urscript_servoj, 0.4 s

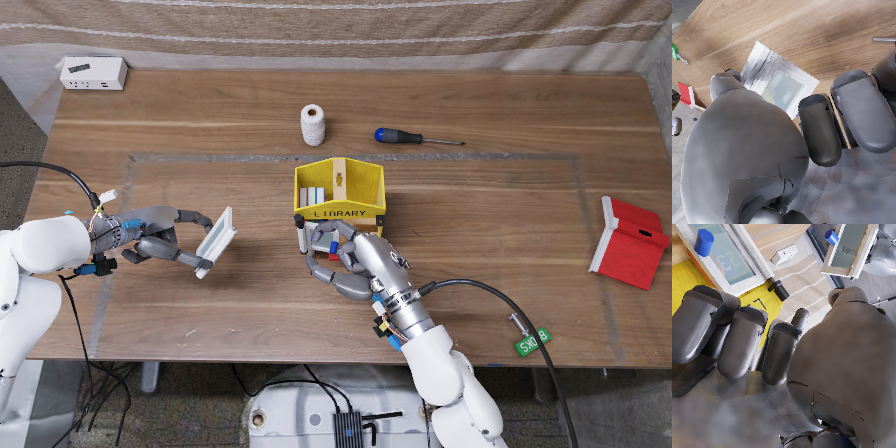R joints -79 -18 -22 -133 -29 -11 3, 436 60 247, 24 93 -27, -97 25 0, 29, tips -36 -146 233, -32 -180 232, -14 -149 134, 6 -152 126, 27 -156 120. L joints 59 60 -7 -116 0 22 -60, 452 253 196, -33 -61 -72, 84 15 -51, 74, tips -52 127 235, -55 213 234, -9 137 133, 10 139 129, 36 142 125. Camera 108 25 1037, 43 -1 -90, -1 -100 0
servoj([-1.3776, -0.3189, -0.3852, -2.3200, -0.5085, -0.1950, 0.0485]) # right
rq_move(177) # right
set_thumb([-0.036, -0.146, 0.233]) # right
set_index([-0.032, -0.180, 0.232]) # right
set_middle([-0.014, -0.149, 0.134]) # right
set_ring([0.006, -0.152, 0.126]) # right
set_little([0.027, -0.156, 0.120]) # right
servoj([1.0334, 1.0402, -0.1291, -2.0163, -0.0081, 0.3830, -1.0491]) # left
rq_move(54) # left
set_thumb([-0.052, 0.127, 0.235]) # left
set_index([-0.055, 0.213, 0.234]) # left
set_middle([-0.009, 0.137, 0.133]) # left
set_ring([0.010, 0.139, 0.129]) # left
set_little([0.036, 0.142, 0.125]) # left

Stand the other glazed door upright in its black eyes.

rq_move(170) # right
set_index([-0.032, -0.179, 0.232]) # right
servoj([1.0354, 1.0159, -0.1297, -2.1130, -0.1131, 0.5365, -1.0408]) # left
rq_move(172) # left
set_middle([-0.009, 0.137, 0.132]) # left
